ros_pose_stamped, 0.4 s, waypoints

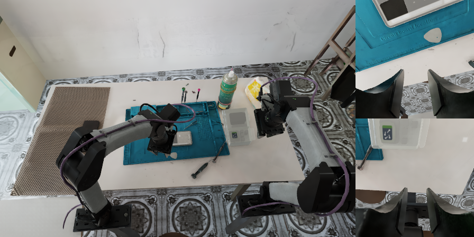R 227 -323 161, 32 1 -95, 4 -100 0, 33. L 220 78 76, 17 -10 -98, -32 -95 4, 40. Camera -172 34 906, 56 -3 -83, -8 -100 -1
right_pose: {position: {x: 0.2271, y: -0.3228, z: 0.1607}, orientation: {x: -0.986, y: -0.018, z: -0.164, w: 0.002}}
right_gripper: {position: 0.0325}
left_pose: {position: {x: 0.2197, y: 0.0780, z: 0.0759}, orientation: {x: 0.982, y: -0.160, z: 0.094, w: 0.037}}
left_gripper: {position: 0.0398}

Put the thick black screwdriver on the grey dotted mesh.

right_pose: {position: {x: 0.2270, y: -0.3228, z: 0.1608}, orientation: {x: -0.986, y: -0.018, z: -0.164, w: 0.001}}
right_gripper: {position: 0.0334}
left_pose: {position: {x: 0.1771, y: -0.0686, z: 0.0633}, orientation: {x: 0.914, y: -0.391, z: 0.097, w: 0.052}}
left_gripper: {position: 0.0396}
